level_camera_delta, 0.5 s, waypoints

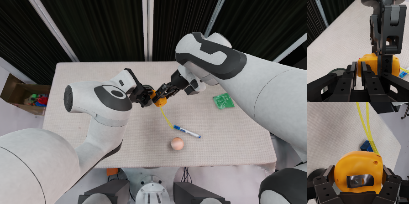R 45 659 266, -60 72 -36, -61 -70 -37, 65. L -7 619 282, 61 69 38, 53 0 -85, 8. Camera 847, 2 93 36, 100 -3 0

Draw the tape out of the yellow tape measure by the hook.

R498498494499499501460 L498508509498501502492
